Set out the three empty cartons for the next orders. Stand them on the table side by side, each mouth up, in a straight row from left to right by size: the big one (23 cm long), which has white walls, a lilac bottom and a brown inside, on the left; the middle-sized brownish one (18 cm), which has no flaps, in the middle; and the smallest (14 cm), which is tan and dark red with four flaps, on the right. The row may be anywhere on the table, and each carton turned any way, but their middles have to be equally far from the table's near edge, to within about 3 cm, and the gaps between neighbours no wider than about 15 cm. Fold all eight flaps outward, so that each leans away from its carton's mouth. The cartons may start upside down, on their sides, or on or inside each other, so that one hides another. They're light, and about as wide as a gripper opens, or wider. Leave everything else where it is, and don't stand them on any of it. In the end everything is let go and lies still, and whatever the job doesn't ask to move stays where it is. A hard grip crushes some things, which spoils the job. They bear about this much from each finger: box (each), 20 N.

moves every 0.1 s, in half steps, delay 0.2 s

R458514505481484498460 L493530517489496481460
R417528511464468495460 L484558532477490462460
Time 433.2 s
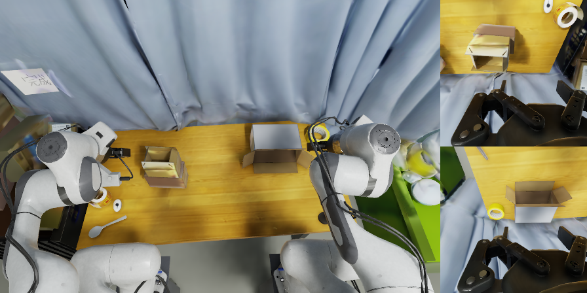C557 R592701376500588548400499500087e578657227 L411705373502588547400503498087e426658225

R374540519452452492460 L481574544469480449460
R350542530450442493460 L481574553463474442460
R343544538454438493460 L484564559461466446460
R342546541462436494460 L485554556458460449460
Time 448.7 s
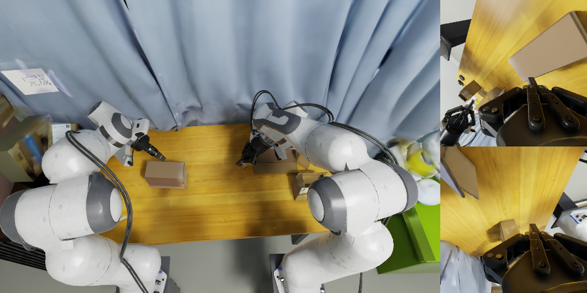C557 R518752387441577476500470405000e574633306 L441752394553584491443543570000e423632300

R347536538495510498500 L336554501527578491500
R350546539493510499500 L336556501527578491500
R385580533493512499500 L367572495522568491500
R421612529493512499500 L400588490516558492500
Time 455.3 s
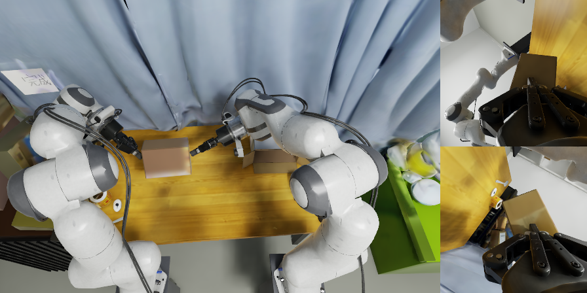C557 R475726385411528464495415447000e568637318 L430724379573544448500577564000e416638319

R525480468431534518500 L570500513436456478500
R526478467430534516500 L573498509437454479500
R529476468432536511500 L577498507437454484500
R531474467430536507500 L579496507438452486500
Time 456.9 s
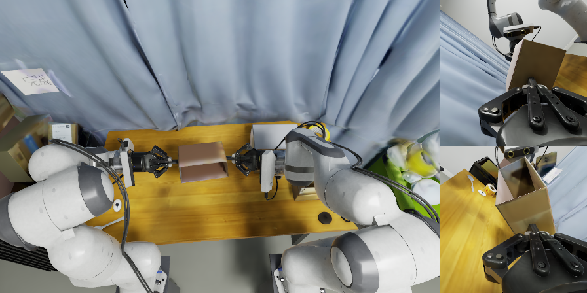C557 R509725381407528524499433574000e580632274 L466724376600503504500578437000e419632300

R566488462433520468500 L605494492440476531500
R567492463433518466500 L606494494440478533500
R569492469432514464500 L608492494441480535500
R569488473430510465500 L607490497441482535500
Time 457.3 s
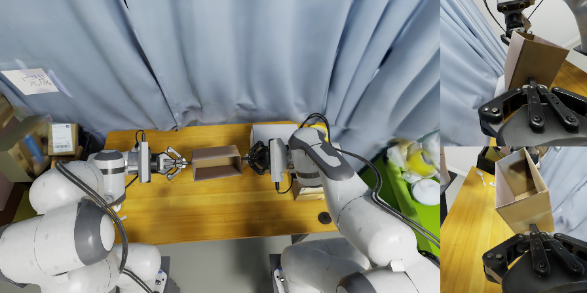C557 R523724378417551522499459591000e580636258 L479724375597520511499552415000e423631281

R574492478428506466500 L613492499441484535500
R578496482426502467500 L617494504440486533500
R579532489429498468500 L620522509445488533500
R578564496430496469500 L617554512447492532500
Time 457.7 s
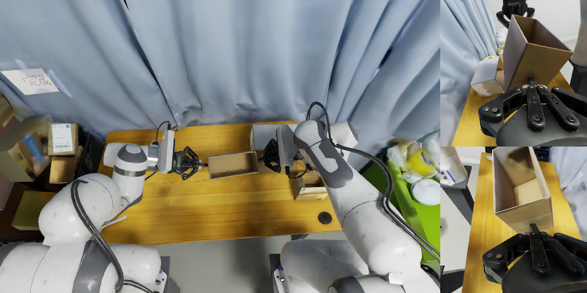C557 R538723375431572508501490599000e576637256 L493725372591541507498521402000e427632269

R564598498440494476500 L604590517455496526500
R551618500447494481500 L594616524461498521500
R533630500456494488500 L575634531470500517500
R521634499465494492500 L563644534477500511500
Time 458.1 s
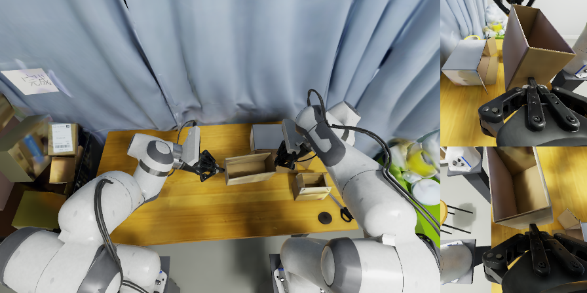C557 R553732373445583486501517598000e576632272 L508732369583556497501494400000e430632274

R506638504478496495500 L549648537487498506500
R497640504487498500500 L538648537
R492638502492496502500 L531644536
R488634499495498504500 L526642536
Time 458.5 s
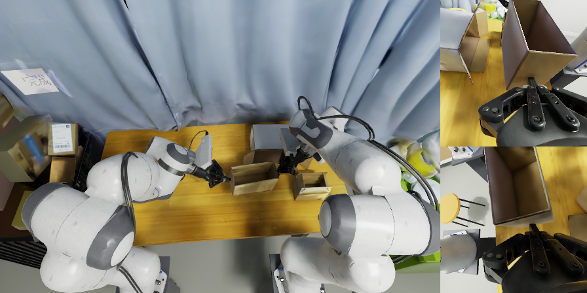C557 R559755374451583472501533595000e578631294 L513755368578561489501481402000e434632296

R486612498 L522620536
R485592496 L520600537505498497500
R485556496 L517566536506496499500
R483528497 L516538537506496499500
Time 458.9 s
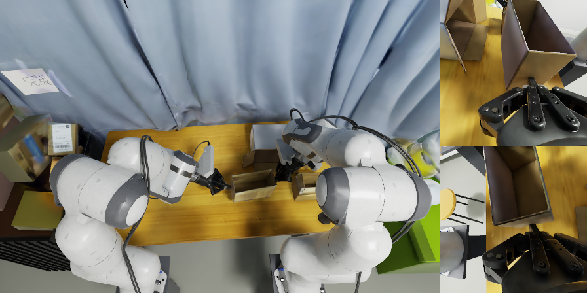C557 R560771374452582470500534594000e580633307 L514771368579560488500479402000e437636312

R479508499 L515518535508496498500
R479498499 L514508533508496498500
R479498499 L513504532508496498500
R482498495 L517504530507496497500
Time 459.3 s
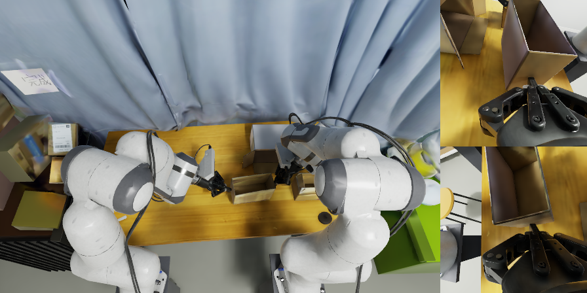C557 R560777374451582470500534594000e581635312 L514777369578561487500479402000e438639319

R482498495 L517502530507496497500
R484498494 L518502529507496497500
R483504497495500503500 L517508530503496496500
R484510499490500503500 L517514532498496496500
R485512501487500502500 L518516533496496497500
R485516501486500502500 L518520533494496496500
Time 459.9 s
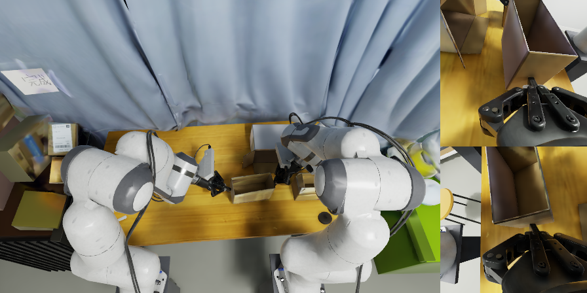C557 R560777374451582470500534594000e581635313 L514777369578561487500479402000e438639320

R484518499485500501500 L517522532494498496500
R485516496485500501500 L518520529494498496500
R484514494487500500500 L519520526
R485514492487500502500 L518518524
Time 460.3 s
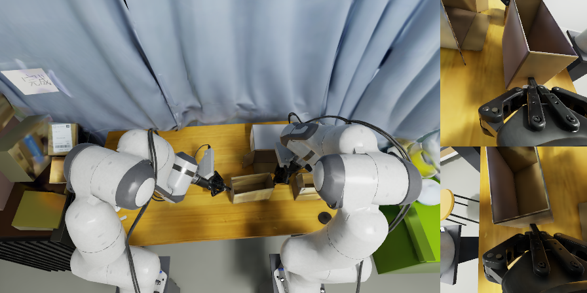C557 R560779375450581469500536593000e581636316 L514780370578561487501477403000e438640322

R487512491489498501500 L520516524
R487512491491498500500 L520516524
R487514491491498500500 L520518524
R487512491493498499500 L520516524
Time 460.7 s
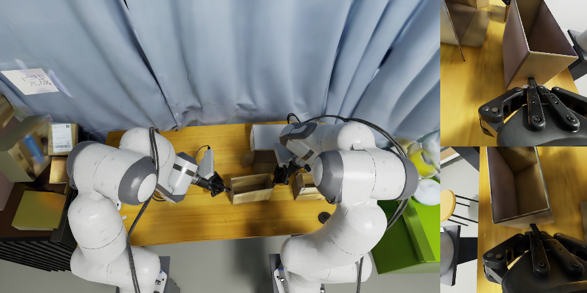C557 R559782375450580467500538592000e582637319 L514782371578561486502475403000e438642325

R488510493493498499500 L520512524
R488506493494498501500 L521508525
R488504493 L521504525505500496500
R488504493 L521504525505500496500
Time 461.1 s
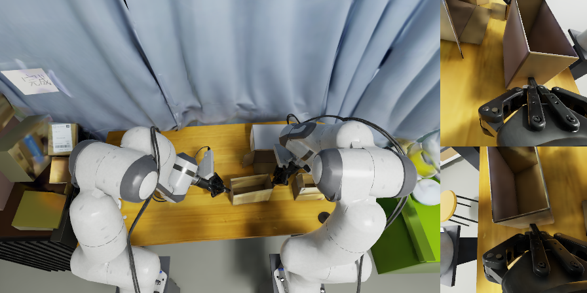C557 R559783375450580466500539592000e582638321 L514784371578560485502473404000e439643327

R488502493 L520502524505500496500
R488502493 L520502524505500496500
R488502493 L520502524505500496500
R488502493 L520502524505500496500
R498500492500498500500 L514502524507500497500
R506498490502498499500 L507500523509500496500
R517492490506498499500 L500498522512500497500
R528488489509500500500 L491498522513500496500
R530460488509500500500 L485490520513500496500
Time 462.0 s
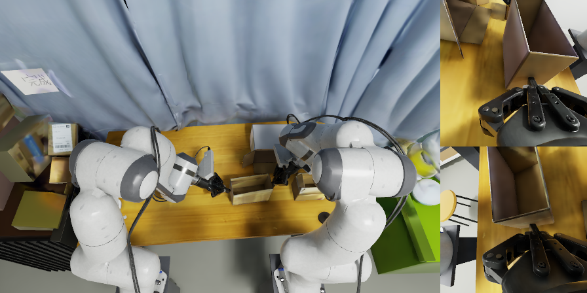C557 R559783375450580466499539592000e582638321 L514784371578560485502474403000e439643327

R529432486508502498500 L479482521514498498500
R530406488506502499500 L476464518514496498500
R528388484506500499500 L476448514513496498500
R540376492510498502500 L477430511512498497500
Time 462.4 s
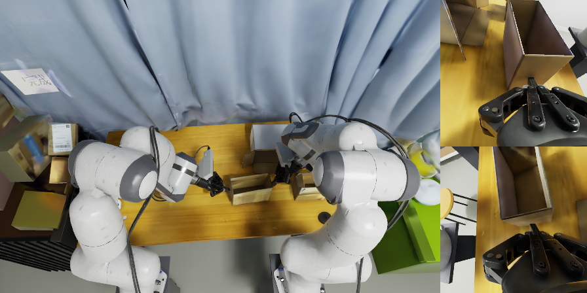C557 R561779377450581469499535594000e582636317 L513783372578560486501477403000e438642326

R553370499512496503500 L479420508510498497500
R573366518522494505500 L482418518513498500500
R588366535530490508500 L486422527517498503500
R601370549537490511500 L491428542524500504500
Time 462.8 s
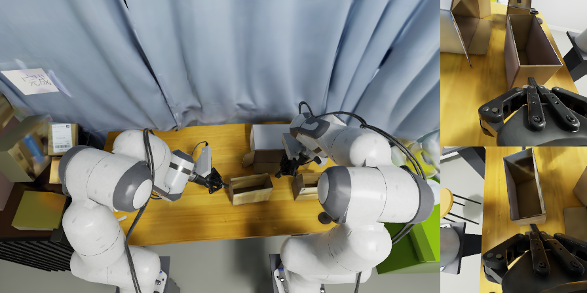C557 R564762379448582475497528596000e581633305 L512775373579560489500481402000e437638319

R607378555538490510500 L497436553529502506500
R615400564543490510500 L502446568536502509500
R617418572545492511500 L505454584544502512500
R621456581545494511500 L512464603551502518500
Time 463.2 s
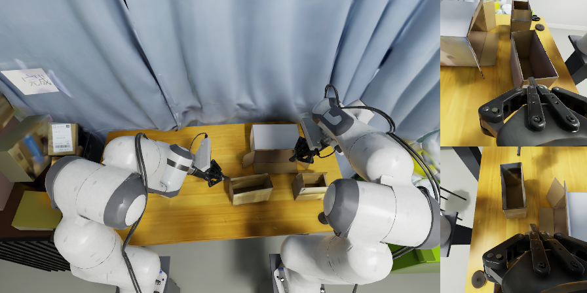C557 R577743389445583490492507599000e582631295 L512764378579561495500492400000e435635310

R625488589547498511500 L518470616555502518500
R624540591545502510500 L522488629556498520500
R623580594541504507500 L526504636554494520500
R616614589533506504500 L527532640548490521500
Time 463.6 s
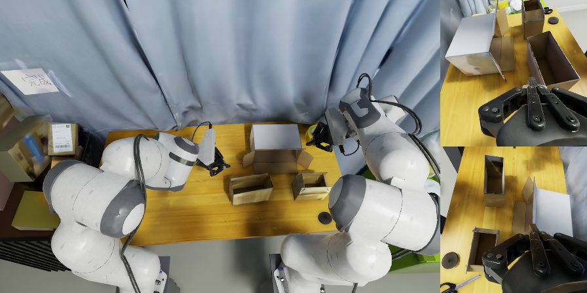C557 R596734404440579514491476597000e585632299 L514756392574567510497518402000e437634308

R611632584529506504500 L527552640544488521500
R603642579525508501500 L529572635536486520500
R601644576523510502500 L529584630531486518500
R573640565518508500500 L532596613521486516500
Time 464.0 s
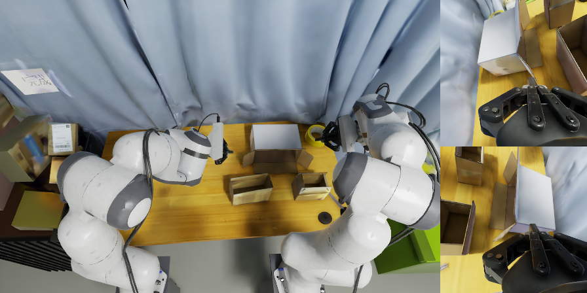C557 R608748415438573529495460591000e591636311 L517756407568568527499538408000e440637314

R547634557513506500500 L533602602516488515500
R528594540506504499500 L519582575510490511500
R519554526 L505560556507492510500
R519522515 L494538538504492509500
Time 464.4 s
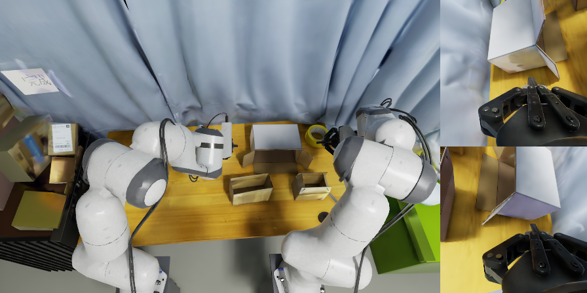C557 R616767423439569538500451587000e598644327 L523766420563568537501548412000e445644327

R521504507 L487524528503494507500
R521500501 L486518522503494507500
R519502498 L486518518503494507500
R513504496 L489518514503496505500
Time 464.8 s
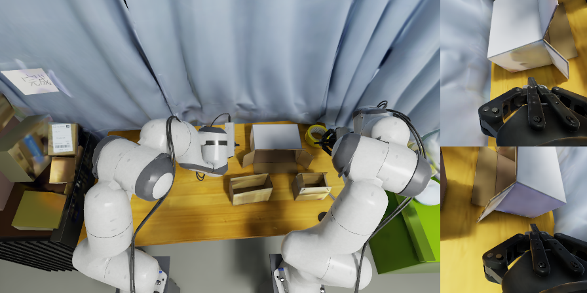C557 R617772426439569539500450587000e600647332 L524770424562568539501549413000e448648332

R509504496 L495516509
R503504496 L498510505
R499504498 L499504503
R497504499
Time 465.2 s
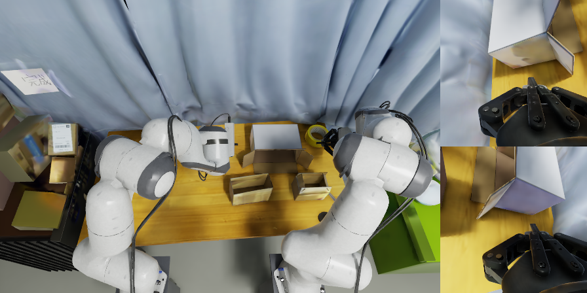C557 R619772426439569540501450587000e600647331 L523772425559569541501550413000e448650333

R499504498 L499496498
R499504498 L499496498
R501502497 L498496496
L498496496
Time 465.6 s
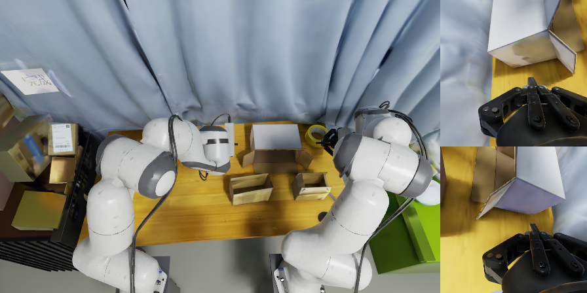C557 R619772426439569540501450587000e600647332 L523772426559570541501550413000e449650334

L498496496
L498496496
R484514508 L519512507499502494500
R466528516 L536526516499506489500
R449540527500498500500 L554540525499508485500
R440548533 L565554533500510482500
R440546533 L566556535499506485500
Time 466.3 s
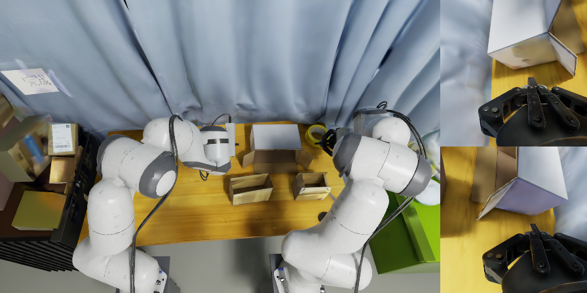C557 R616774427439569539500451587000e600648333 L525773426561568541502550413000e449651335

R444540531 L565554533499504489500
R452526525 L562538528499502494500
R457514521 L560526522
R465504515 L549514519
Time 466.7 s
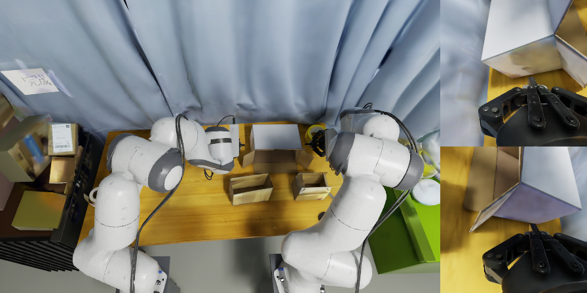C557 R607781430439570538498451587000e599651336 L533780429565565538502549413000e452658340

R471500509 L536510516
R475494503 L528504513
R476490501 L523500511
R474484497 L521498507
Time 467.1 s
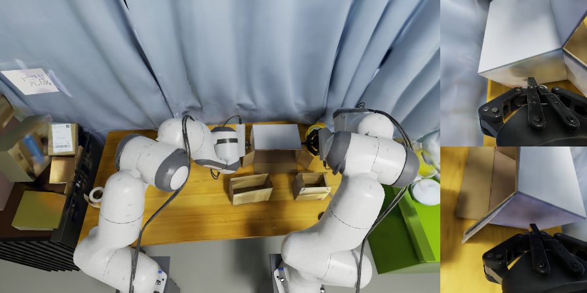C557 R602782432439569538498451587000e598651338 L540781431567564538501550414000e456662342

R471480496 L523496507
R477480493 L518498505
R477480493 L517500503
R476470492 L517492503
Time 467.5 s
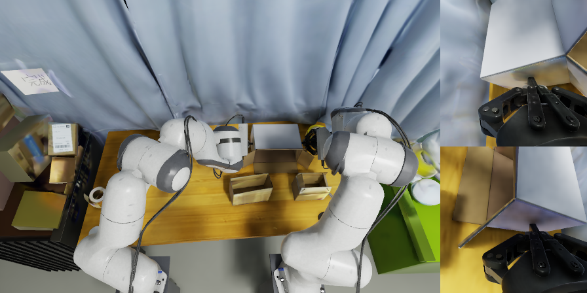C557 R601782433439570538498451587000e597651338 L542780431566564539501551414000e457662342

R476462492 L517482503
R476454492 L516472501
R476448492 L515464499
R475456490 L516468497
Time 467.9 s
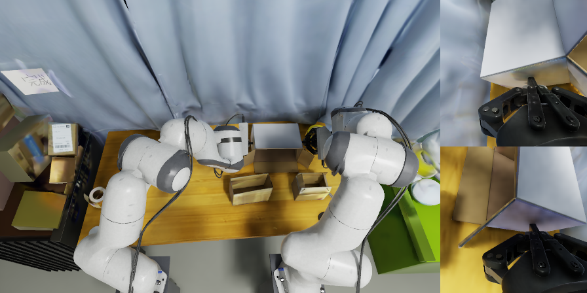C557 R601781434440570539497450587000e597650337 L542779432566564539502551414000e457662342

R475468485 L514474493
R474478484495500504500 L514482491
R473484482495500504500 L514488491
R474486484495500504500 L514490489496502495500
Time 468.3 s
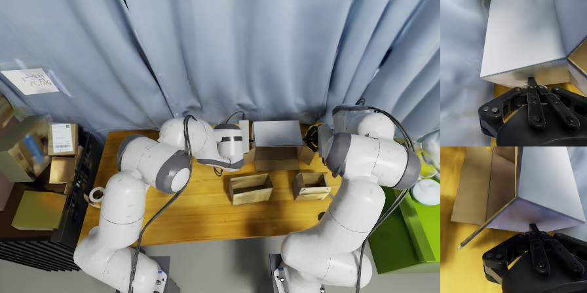C557 R601776434440569540498449586000e596648335 L542776433565564540502551414000e457661341

R474486484495500504500 L514490489496502495500
R475486485495500504500 L514490489497502495500
R474488488 L515490490
R475492490 L515490490
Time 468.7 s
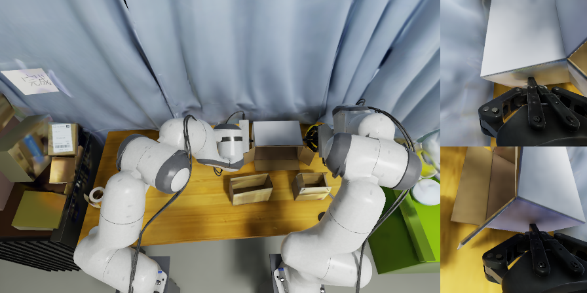C557 R601776434440569540499449586000e596648334 L542776433565565540503550414000e457661341

R476494492 L515490490
R476494492 L515490490
R475494494 L515490490
R475494494 L515490490
R472452493 L517446490
R471408494 L522404490
R455374489495498503500 L507370483496504495500
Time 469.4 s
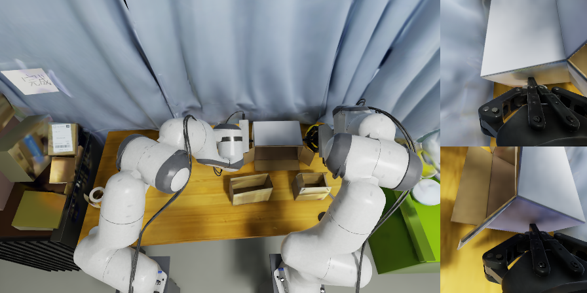C557 R601775433440570540499450586000e595647333 L542776433565565540503550414000e456660341

R434354478494498505500 L494354474493504495500
R408356466490496507500 L470358461488504494500
R390366455486496507500 L456368450484504494500
R376380449482494509500 L443382437480504494500
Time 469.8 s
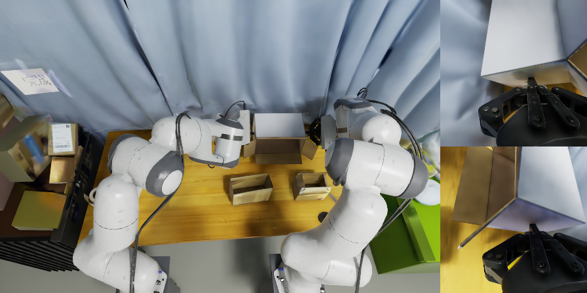C557 R600760434442571540499451587000e592641325 L541760435565565540503550413000e452654336

R367390444478494509500 L434390427475506494500
R352408438474494510500 L420408421469508495500
R342424434471496509500 L408424415466508494500
R332450432467496509500 L398450412462506494500
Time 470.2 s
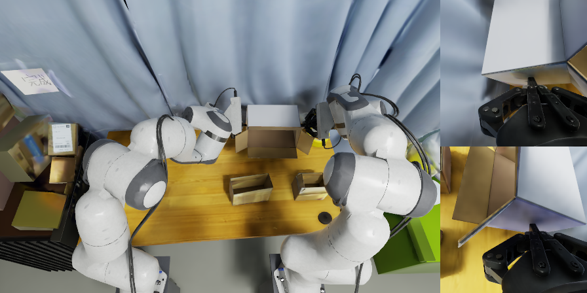C557 R587740429443575533500459591000e585634310 L528740431564568536504543410000e443641322

R327470430464496508500 L394470409460506495500
R327482430461496507500 L394484409456504497500
R329488431460496508500 L398488412456504497500
R334488431459496507500 L400488413454504496500
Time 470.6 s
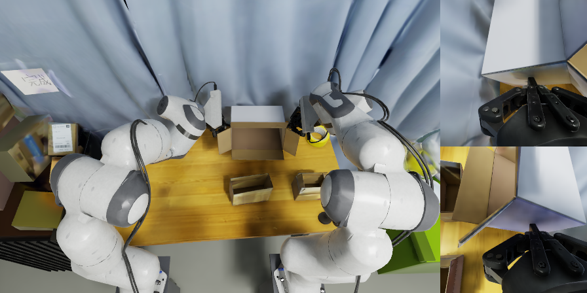C557 R569735422442578523500472596000e581632302 L510735424565572525504530405000e436635311

R335486433457496507500 L402486416454504496500
R336484432454498506500 L405484417451504495500
R337484434452498506500 L404484420451504495500
R338482436450498506500 L406482421448502494500
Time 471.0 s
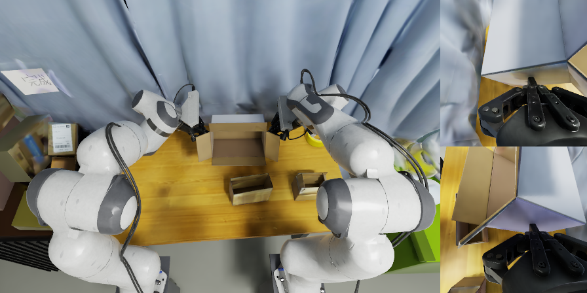C557 R549735413442581507500492600000e578631300 L490735414564576509503509400000e431633304

R341480441448498507500 L407482423446502495500
R341480446444498507500 L409482426443502496500
R342484448441498506500 L409480431440502496500
R342486449436498506500 L410482432438502496500
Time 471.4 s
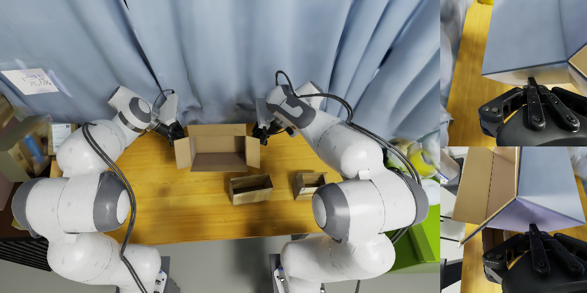C557 R529735401442580488501516599000e576632300 L470735403564576490503484401000e426632302

R343488451435498507500 L410488437434502496500
R344488448430500507500 L410492437429502496500
R344486448427502509500 L411494439427502495500
R347496449425504510500 L414506437424502494500
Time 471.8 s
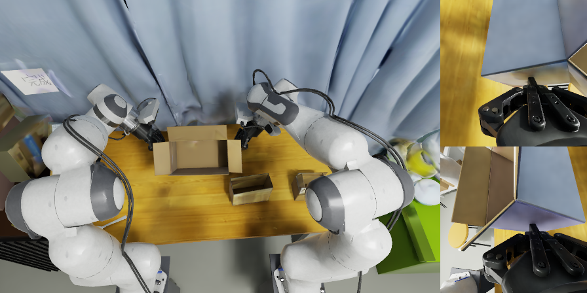C557 R510734390443574464501545590000e573633308 L451734390564570468504456410000e423633306

R351504449423504510500 L419516437421502493500
R369538459429504510500 L436550446429504494500
R383566470438504510500 L451578457437504495500
R404592484450504511500 L470604470450502493500
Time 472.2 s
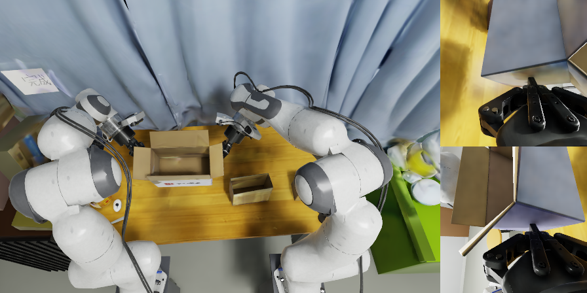C557 R494737377444557441502573568000e570638320 L435736378564555446504428431000e418638318

R417604493459506511500 L482616477459502493500
R435612509472506511500 L495622489472502492500
R447618523484508512500 L500626500483502493500
R456610532494508512500 L502620508492502493500
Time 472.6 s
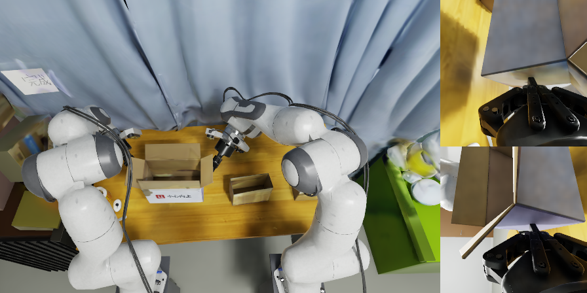C557 R486755368445541427503588547000e566649337 L427754371563540433504412452000e413648334

R461602534499508512500 L503610510497502493500
R464564535501506511500 L505572511498500492500
R465532534501506511500 L509538514501500493500
R468510535503506510500 L511512514501500493500
